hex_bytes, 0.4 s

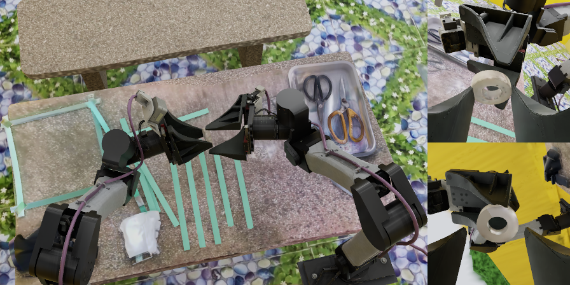R -1 984 436, -98 16 8, 11 91 -41, 68. L -22 986 436, 94 -11 32, 24 -44 -86, 41. Camera 1212, 0 92 40, 100 0 0

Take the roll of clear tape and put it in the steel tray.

80280A7FF800800800364804802800800800800FFF
